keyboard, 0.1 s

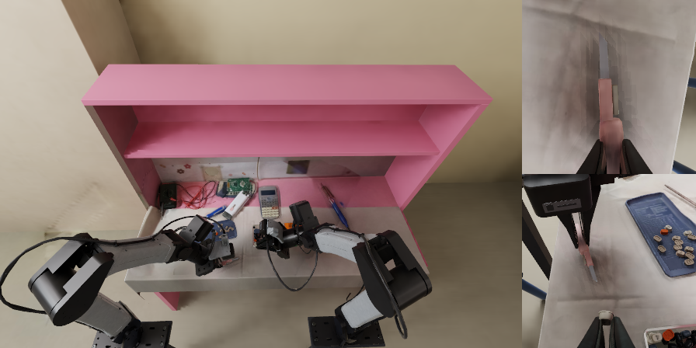R 10 780 364, -86 51 0, 1 1 100, 7. L -131 848 330, 46 89 9, 24 -3 -97, 11. Camera 873, 1 76 65, 100 -2 0

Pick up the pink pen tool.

R> x3 L> d4 r3 w4 k2 e2 l3 x11
